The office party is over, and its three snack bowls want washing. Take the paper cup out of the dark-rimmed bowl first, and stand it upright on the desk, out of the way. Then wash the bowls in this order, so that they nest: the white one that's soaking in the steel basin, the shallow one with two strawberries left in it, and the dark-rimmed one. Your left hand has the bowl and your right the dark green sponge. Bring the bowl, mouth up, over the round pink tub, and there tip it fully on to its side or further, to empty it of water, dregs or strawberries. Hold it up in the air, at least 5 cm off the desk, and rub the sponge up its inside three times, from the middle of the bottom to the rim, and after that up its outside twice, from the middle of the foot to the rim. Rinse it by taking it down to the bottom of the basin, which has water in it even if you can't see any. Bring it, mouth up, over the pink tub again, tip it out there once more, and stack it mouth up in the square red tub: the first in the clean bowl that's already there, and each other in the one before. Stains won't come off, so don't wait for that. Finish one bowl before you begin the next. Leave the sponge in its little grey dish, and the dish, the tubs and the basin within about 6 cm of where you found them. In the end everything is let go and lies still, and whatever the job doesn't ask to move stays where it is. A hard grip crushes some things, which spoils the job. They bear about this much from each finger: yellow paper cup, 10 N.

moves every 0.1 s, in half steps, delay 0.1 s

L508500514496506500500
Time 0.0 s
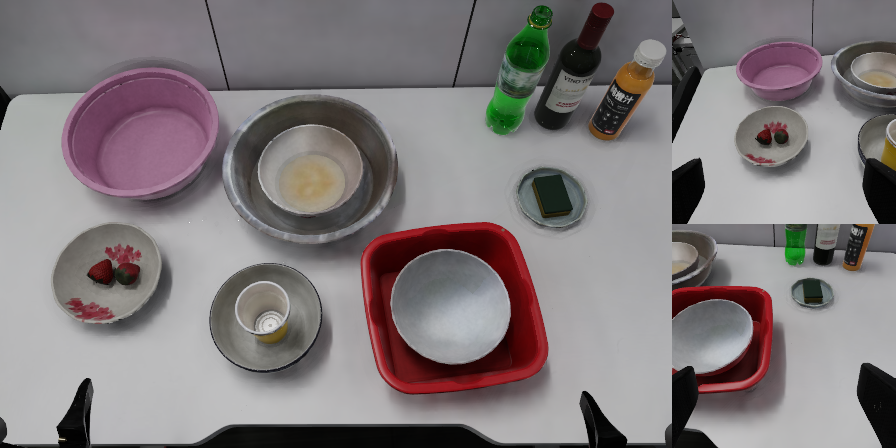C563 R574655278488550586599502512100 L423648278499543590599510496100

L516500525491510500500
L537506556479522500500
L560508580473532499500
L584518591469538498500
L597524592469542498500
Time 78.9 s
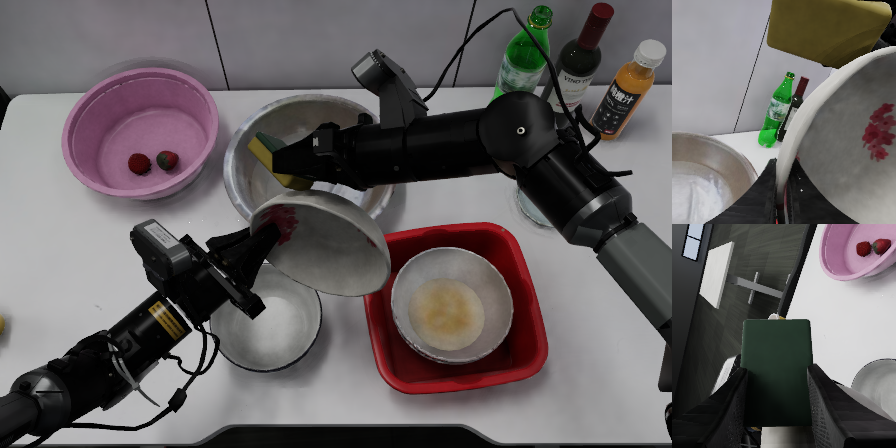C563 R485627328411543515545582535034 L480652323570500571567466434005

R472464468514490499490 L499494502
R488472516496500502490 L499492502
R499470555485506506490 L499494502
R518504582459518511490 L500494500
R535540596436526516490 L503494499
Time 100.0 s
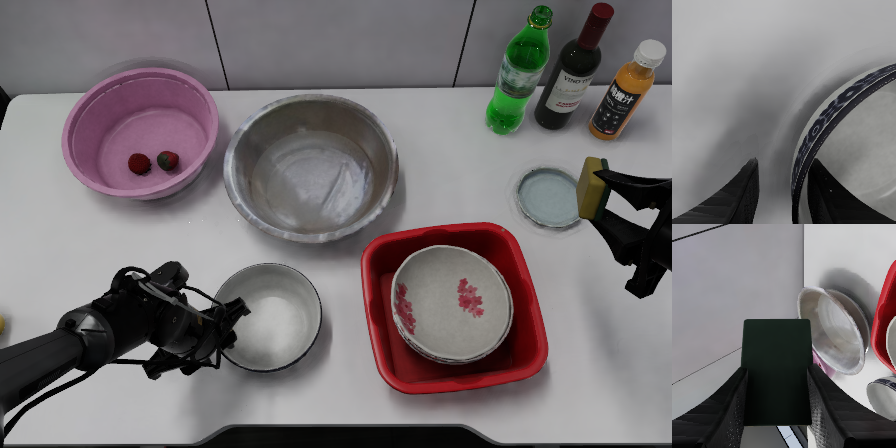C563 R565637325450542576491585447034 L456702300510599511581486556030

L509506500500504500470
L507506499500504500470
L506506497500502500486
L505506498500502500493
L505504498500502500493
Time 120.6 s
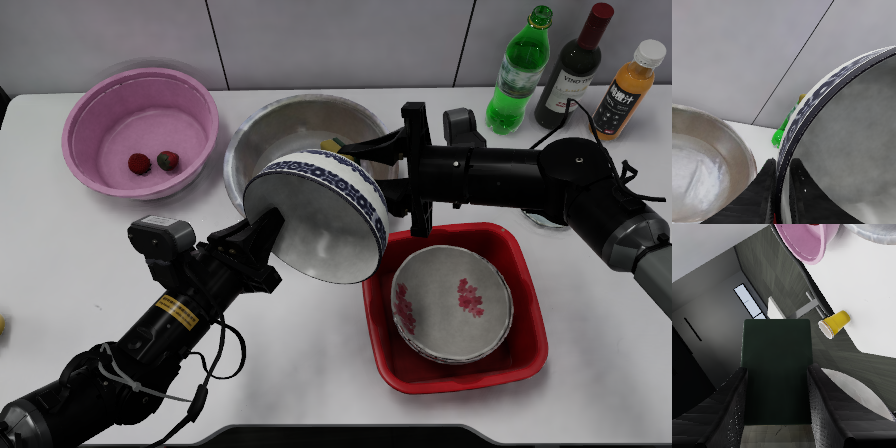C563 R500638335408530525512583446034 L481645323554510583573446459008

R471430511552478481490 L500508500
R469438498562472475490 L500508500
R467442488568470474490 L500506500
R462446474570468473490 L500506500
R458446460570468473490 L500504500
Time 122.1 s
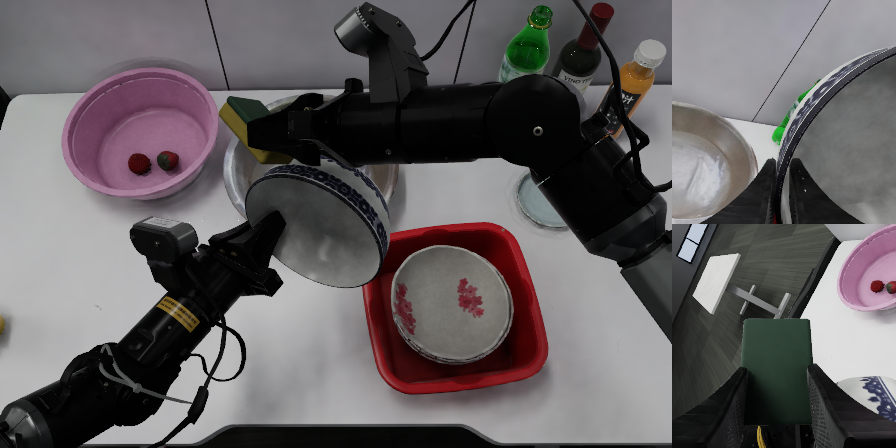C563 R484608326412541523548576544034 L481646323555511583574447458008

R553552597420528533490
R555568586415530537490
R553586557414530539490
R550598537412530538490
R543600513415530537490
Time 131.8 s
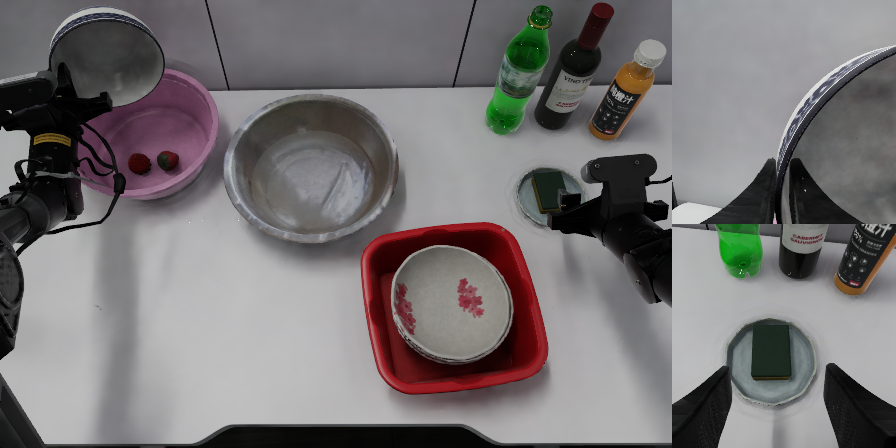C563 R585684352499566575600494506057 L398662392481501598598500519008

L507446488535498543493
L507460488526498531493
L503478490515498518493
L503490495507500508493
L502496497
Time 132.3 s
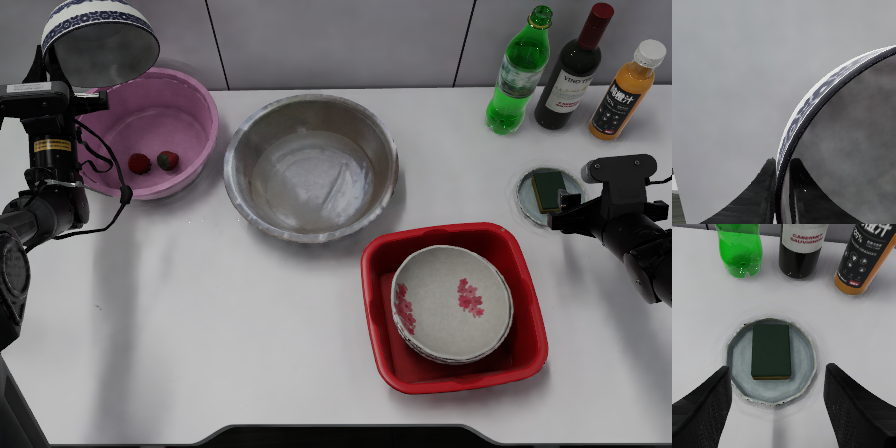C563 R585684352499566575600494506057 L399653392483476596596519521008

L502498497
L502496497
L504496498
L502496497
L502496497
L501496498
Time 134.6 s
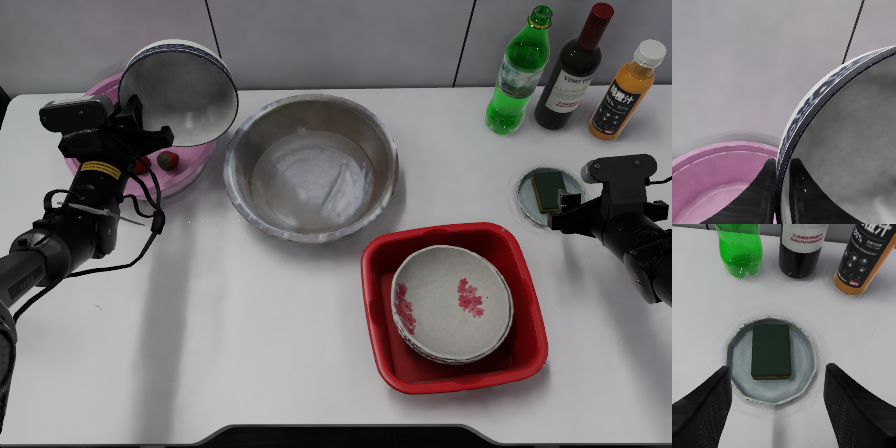C563 R585684352499566575600494506057 L431662374504523597599483500008

L638552415441516462493
L636550409439514466493
L636546405439514470493
L636538402439512474493
L636528402441512478493
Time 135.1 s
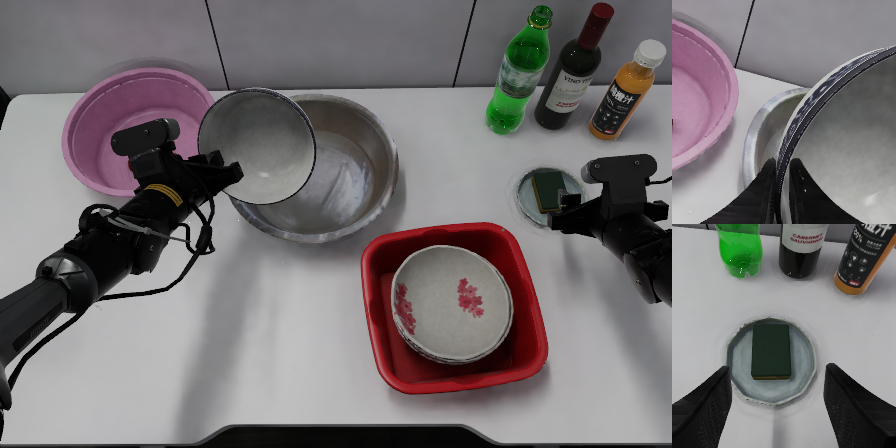C563 R585684352499566575600494506057 L459671355524556579592461500008

L632518400442508485493
L631516399442510493493
L628514395441508499493
L627514393441508503493
L626516387442504509493
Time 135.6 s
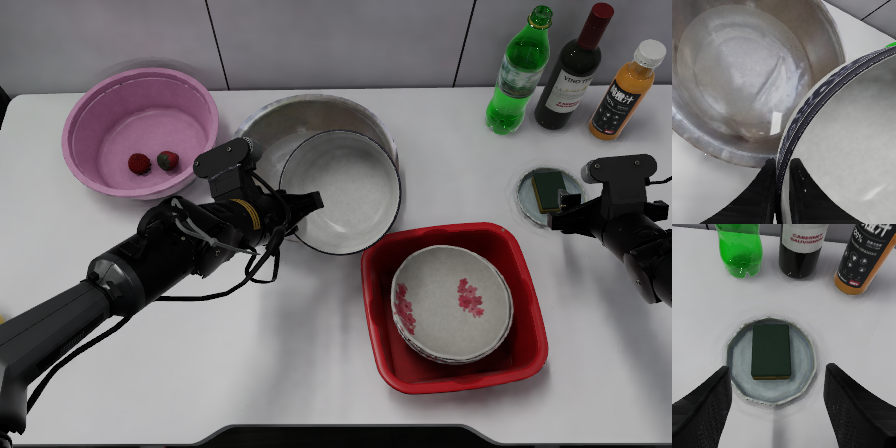C563 R585684352499566575600494506057 L486671335534578552588454510008

L625514385444504514493
L620512386448500519493
L614512388452500524493
L586532404459500527493
L560550422465500529493
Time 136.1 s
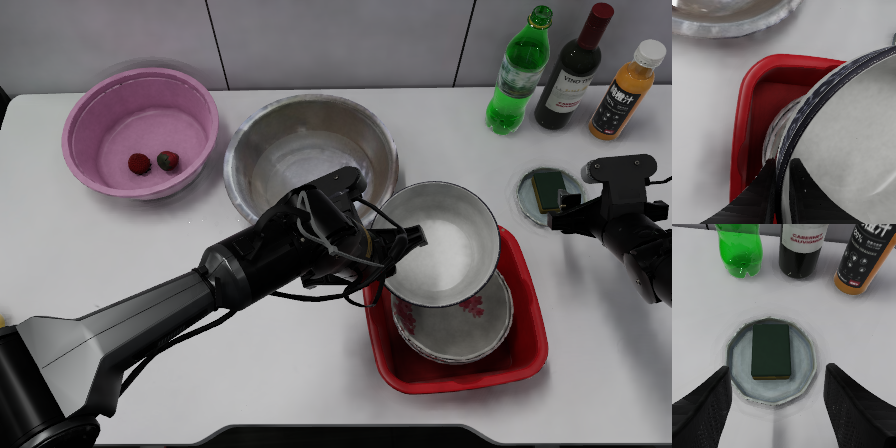C563 R585684352499566575600494506057 L513671315529593523591466523008

L527572449474500526493
L506582469480500523493
L495568481487502518493
L494550485491504511493
L494530485493504508493
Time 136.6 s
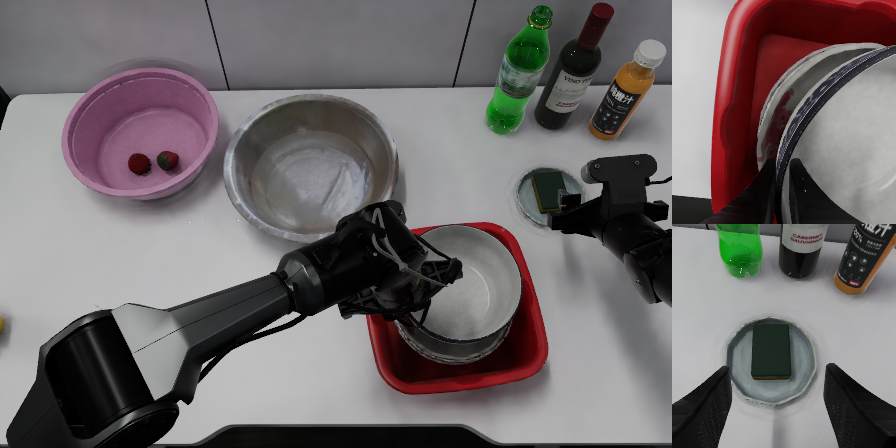C563 R585684352499566575600494506057 L519682309517598511594480528008

L496520486496504507493
L494520485493504508508
L493522484492504509500
L494520485492504509514
L497518485493504508511
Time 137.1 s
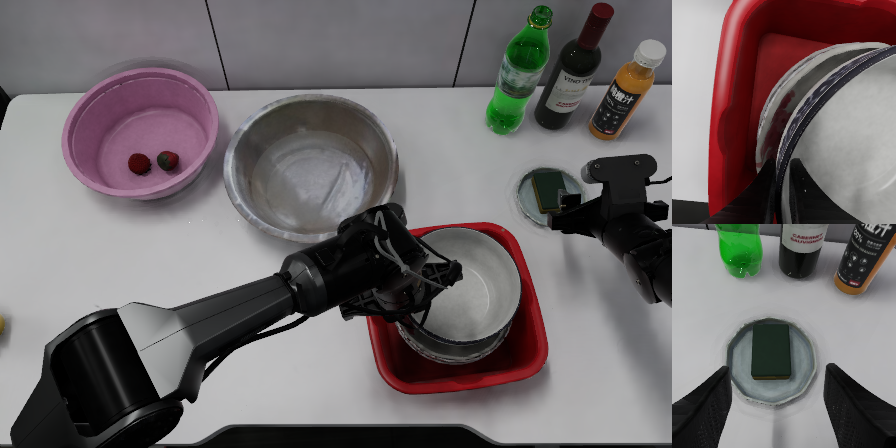C563 R585684352499566575600494506057 L519684309517598511594480528011

L495518484494504510505
L494520483494504510500
L494522483492504509500
L494522483492504509500
L494522483494506510500
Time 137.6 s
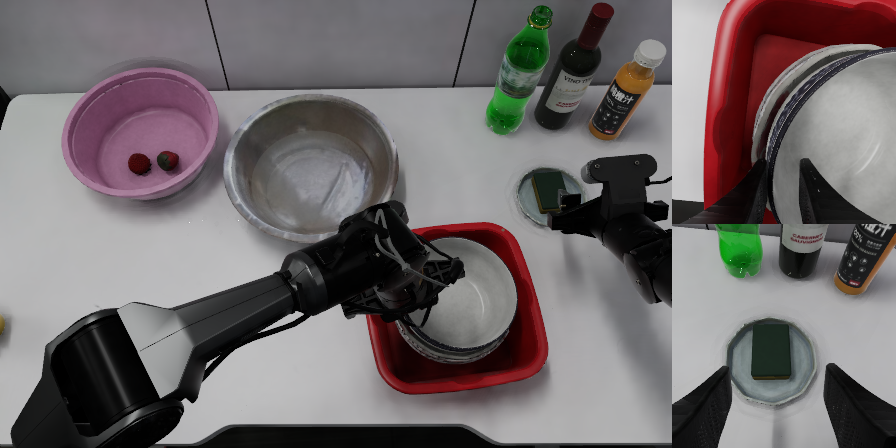C563 R585684352499566575600494506057 L520683309518598512594479529019

L492522482494506510500
L493522484494504510500
L493518487495504509500
L493514492496502507500
L493508496
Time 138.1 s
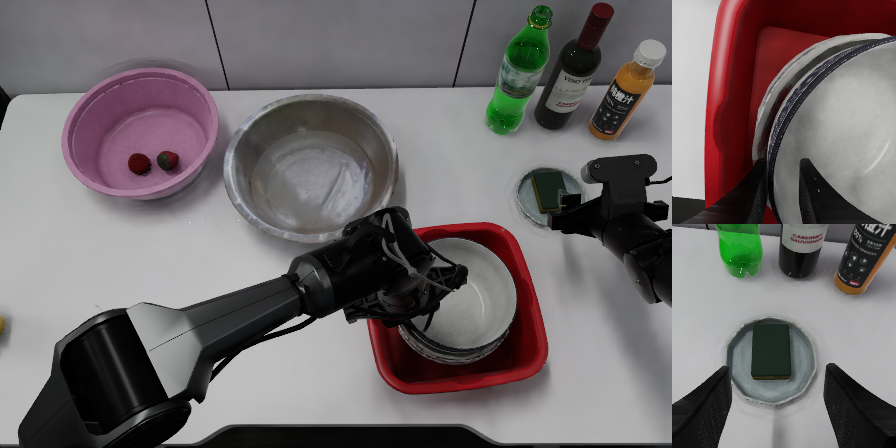C563 R585684352499566575600494506057 L520685308516598510594482528019

L494502499
L496500500
hold
hold
hold
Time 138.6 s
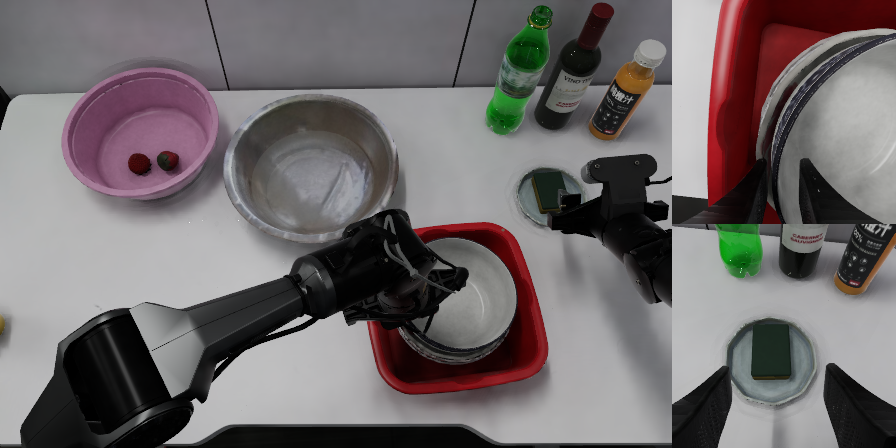C563 R585684352499566575600494506057 L520685307514599509595484528019

L498490499
L498480496502500497500
L493458496503500495500
L488436493505500491500
L468428480505500491500
L451428468504500493500
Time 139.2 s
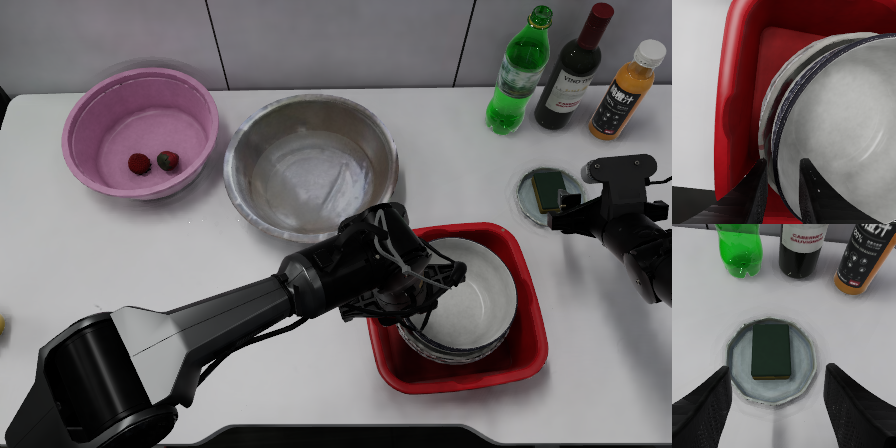C563 R585684352499566575600494506057 L519679307517598511594480527019

L434442451502502497500
L425454442
L437470448
L451480461499502502500
L472492477
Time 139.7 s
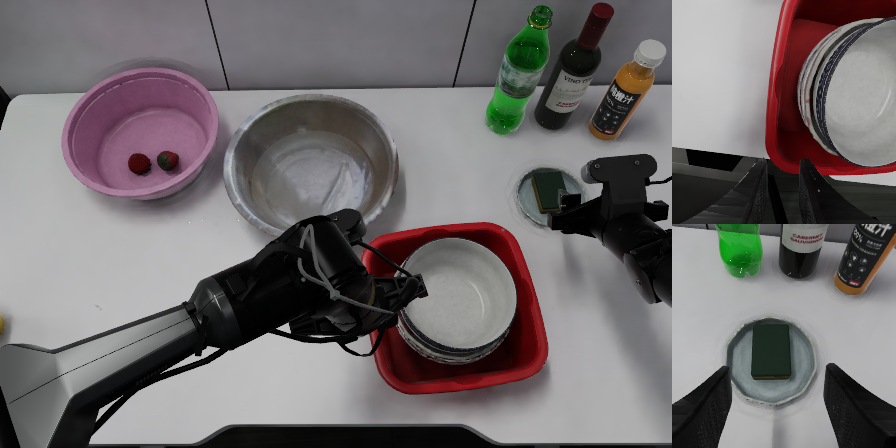C563 R585684352499566575600494506057 L506667298520597512594478526019

L486498488
L495502493
L496502495
L496502495
L496502495
L496502495
L498500496
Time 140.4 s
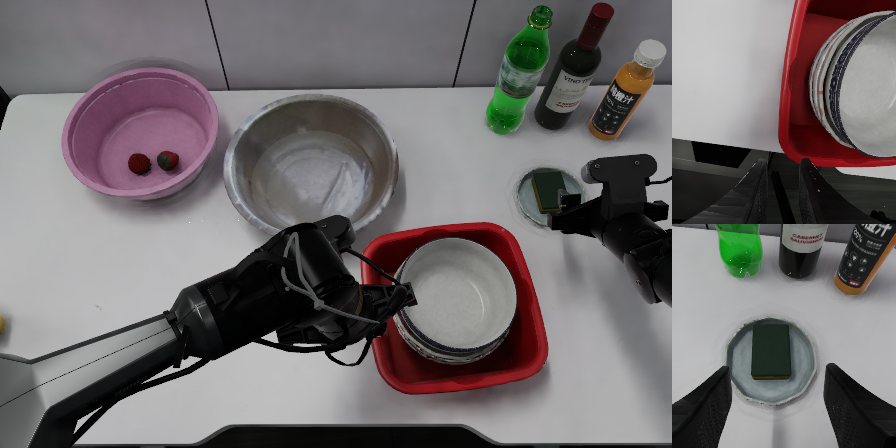C563 R585684352499566575600494506057 L504666296519597512594478525019

hold
hold
hold
hold
hold
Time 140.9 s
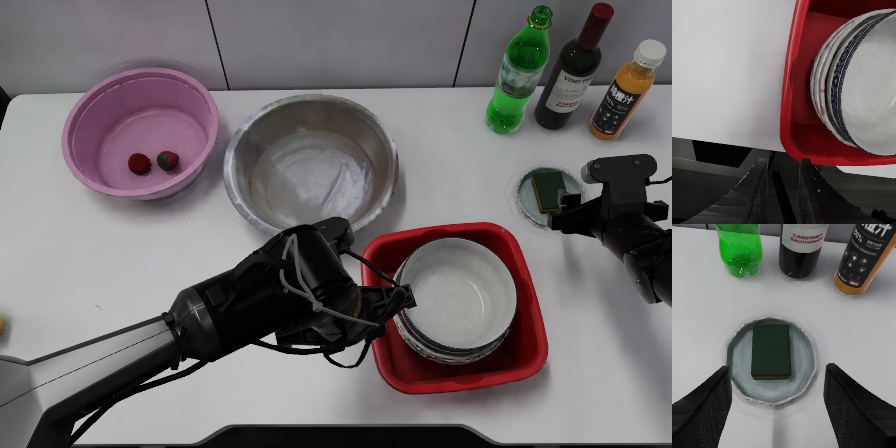C563 R585684352499566575600494506057 L504666296519597512594478525019

hold
hold
hold
hold
hold
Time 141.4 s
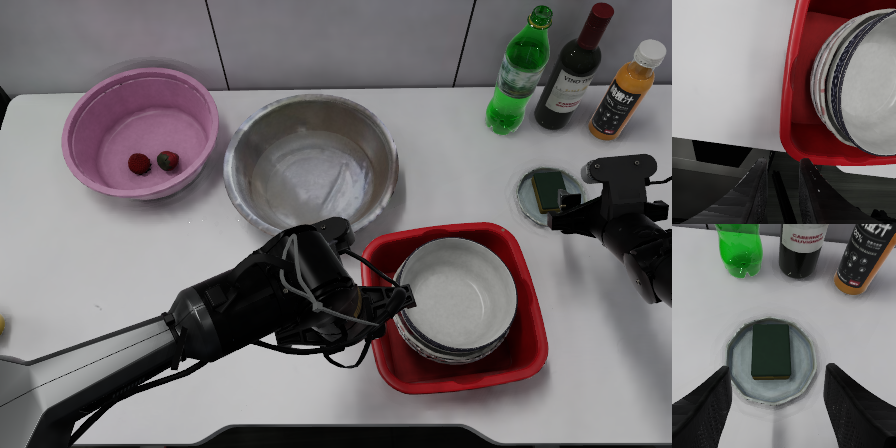C563 R585684352499566575600494506057 L504666296519597512594478525019

hold
hold
hold
hold
hold
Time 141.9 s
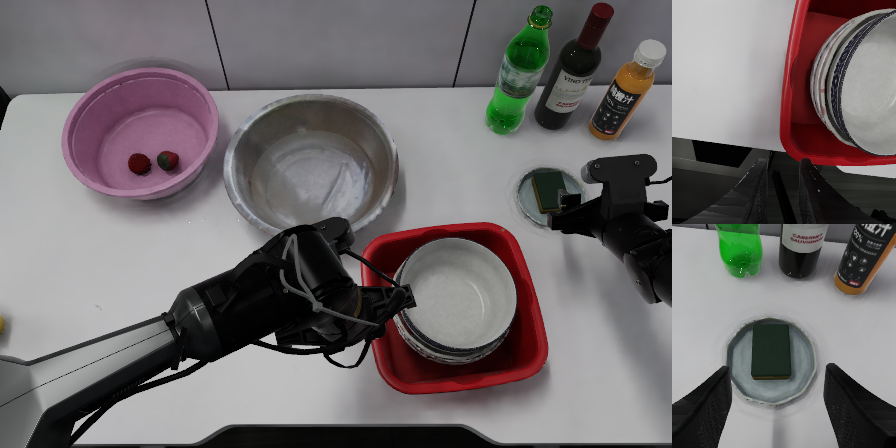C563 R585684352499566575600494506057 L504666296519597512594478525019

done
